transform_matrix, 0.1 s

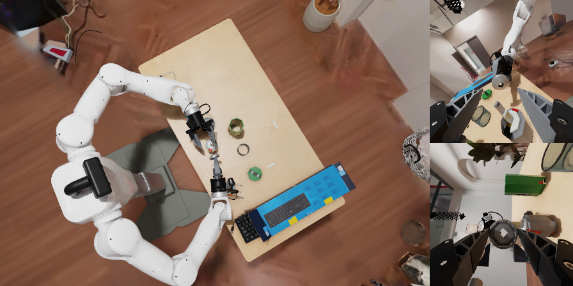R 431 -70 136, 35 94 -1, 6 -3 -100, 52. L 432 5 158, 1 -98 -21, -86 10 -49, 66. Camera 388 -162 1407, 6 12 -99, 90 -43 0
right matrix: 0.937 0.059 0.345 0.431 -0.344 -0.030 0.938 -0.070 0.066 -0.998 -0.008 0.136; gripper: 0.052
left matrix: -0.504 -0.864 0.007 0.432 -0.186 0.100 -0.977 0.005 0.844 -0.494 -0.211 0.158; gripper: 0.066

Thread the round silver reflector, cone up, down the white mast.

right matrix: 0.931 0.035 0.362 0.430 -0.364 0.072 0.929 -0.060 0.007 -0.997 0.080 0.142; gripper: 0.037
left matrix: -0.504 -0.864 0.007 0.432 -0.186 0.100 -0.977 0.005 0.844 -0.494 -0.212 0.158; gripper: 0.068
